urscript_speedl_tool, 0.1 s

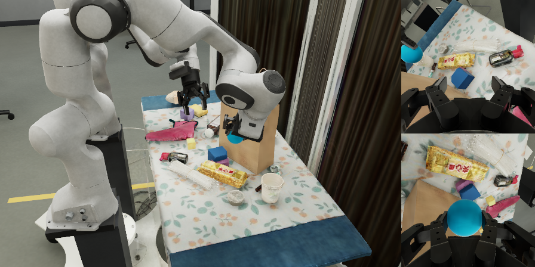R 124 621 948, -20 83 52, -96 -28 8, 51. L -21 629 1131, 15 74 -65, -81 47 34, 75. Camera 818, 0 55 84, 100 0 0

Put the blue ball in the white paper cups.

speedl(in_tool([0.061, -0.095, -0.016, 0.22, 0.43, -0.35]), a=5) # right
rq_move(103) # right
speedl(in_tool([-0.096, 0.060, 0.008, -0.27, -0.28, 0.00]), a=5) # left
rq_move(31) # left
